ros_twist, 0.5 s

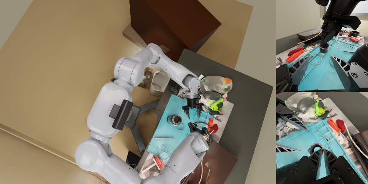R 508 97 106, 27 38 -89, 81 -58 0, 3. L 475 160 96, 52 -74 -42, -82 -57 1, 60. Camera 120 14 1039, -7 17 -98, 92 39 0

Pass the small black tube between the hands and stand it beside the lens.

right_twist: {linear: {x: 0.006, y: 0.022, z: 0.000}, angular: {x: 0.00, y: 0.00, z: 0.05}}
right_gripper: {position: 0.000}
left_twist: {linear: {x: 0.000, y: 0.000, z: 0.000}, angular: {x: 0.00, y: 0.00, z: 0.00}}
left_gripper: {position: 0.060}
